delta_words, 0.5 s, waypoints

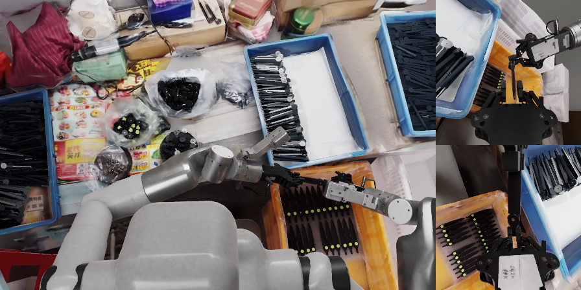R 328 1053 234, -49 76 43, 21 -37 90, 6. L 229 1010 241, 88 47 -1, 32 -60 -73, 19. Camera 1141, 1 95 32, 100 -1 0

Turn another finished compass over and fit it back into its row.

R left 1 up 1 tipaway 0 close 6 L right 3 down 1 near 2 tipaway 0 close 19
